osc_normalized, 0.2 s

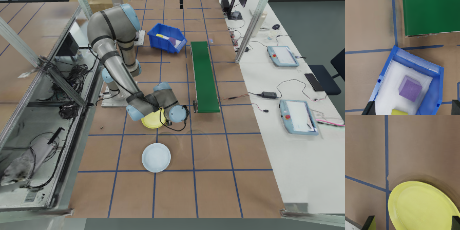R 380 -633 140, -22 50 -83, 2 -85 -52, 87. L 497 218 364, 3 -3 -100, -6 -100 2, 88. Camera 433 -1118 967, -1 50 -87, 100 0 -2

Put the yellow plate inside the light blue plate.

[-0.196, -0.174, -0.113, 0.107, -0.094, -0.029, -0.98, 0.000, 0.000, 0.000, 0.000, 0.000, 0.000, -1.00]
